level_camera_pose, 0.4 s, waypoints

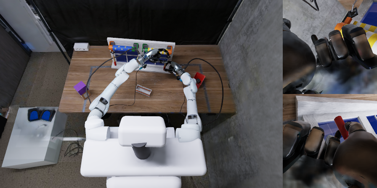R 182 1191 870, -73 64 24, -32 -1 -95, 15, tips -19 -149 241, -20 -174 242, -5 -142 145, 20 -138 143, 37 -147 131. L 166 958 781, 92 31 -26, 28 -3 96, 51, tips -47 136 233, -47 198 231, -20 155 132, 0 156 130, 15 166 116. Camera 1308, -1 89 46, 100 2 0
R545798467427564524468499405015t500500500i500500500m500500500r500500500l500500500 L542740445592531474528497596051t500500500i500500500m500500500r500500500l500500500

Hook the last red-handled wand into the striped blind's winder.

R547798469427564524467498405000i500499500 L542740445592531474528497596054t500501500i500499500
